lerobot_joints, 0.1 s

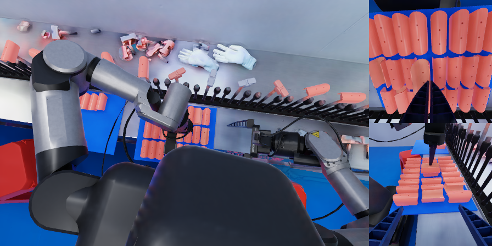R joints -17 -68 42 -95 42 -59 -22, 240 -133 100, -8 91 -41, 100 9 0, 99. L joints -85 49 -91 -124 -103 -70 -12, 229 78 82, -7 -1 -100, -11 99 0, 2. Camera 122 20 864, 18 4 -98, 23 -97 0
{"right_j1.pos": -16.7, "right_j2.pos": -68.3, "right_j3.pos": 41.7, "right_j4.pos": -95.2, "right_j5.pos": 42.2, "right_j6.pos": -58.7, "right_j7.pos": -21.9, "right_grip.pos": 97, "left_j1.pos": -84.6, "left_j2.pos": 48.7, "left_j3.pos": -90.5, "left_j4.pos": -124.4, "left_j5.pos": -103.2, "left_j6.pos": -70.2, "left_j7.pos": -12.3, "left_grip.pos": 2}

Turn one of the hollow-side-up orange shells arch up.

{"right_j1.pos": -16.7, "right_j2.pos": -68.3, "right_j3.pos": 41.7, "right_j4.pos": -95.2, "right_j5.pos": 42.2, "right_j6.pos": -58.7, "right_j7.pos": -21.9, "right_grip.pos": 98, "left_j1.pos": -85.9, "left_j2.pos": 48.9, "left_j3.pos": -91.5, "left_j4.pos": -124.4, "left_j5.pos": -102.6, "left_j6.pos": -69.4, "left_j7.pos": -12.6, "left_grip.pos": 0}
